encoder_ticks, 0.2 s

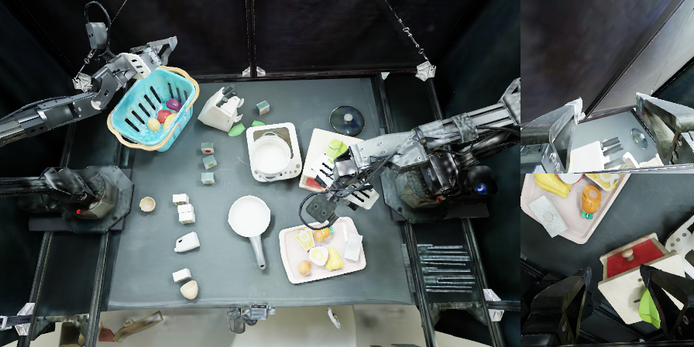R joints 9 -14 30 1 73 -37, -46 -200 153, -1 -1 -100, 68 73 -1, 59. L joints 42 -30 51 -33 -22 -6, 292 203 314, 79 -61 -5, -46 -65 60, 68. Camera -267 -13 872, 36 0 -93, -3 -100 -1
2156,1891,2384,2059,2881,1628,59,2526,1701,2628,1678,1795,1977,68

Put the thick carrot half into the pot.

2258,1963,2409,2057,2782,1816,53,2526,1701,2628,1678,1795,1977,68
